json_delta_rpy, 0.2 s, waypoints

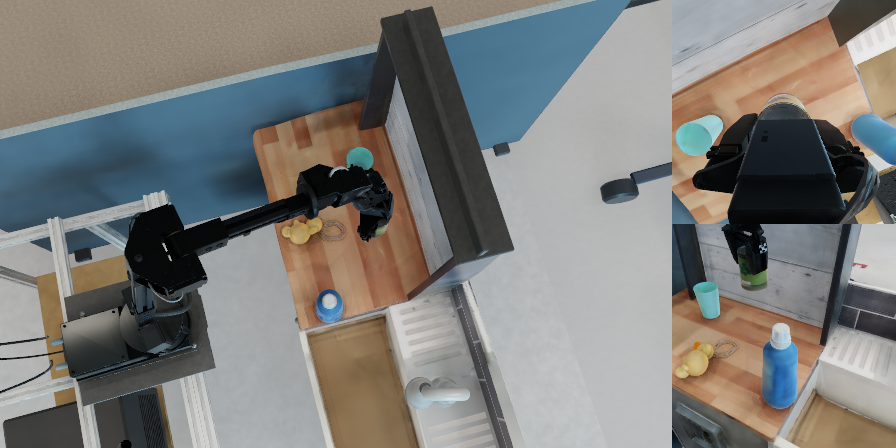R 377 54 152, 14 -9 -99, -47 -88 2, 43. Camera 245 -163 1109, 8 22 -97, 96 -29 1

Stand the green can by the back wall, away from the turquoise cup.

{"arm": {"position": {"x": 11.8, "y": -36.6, "z": -8.9}, "rotation": {"roll": 0.5, "pitch": -0.4, "yaw": -2.1}, "grip": 0.00}}
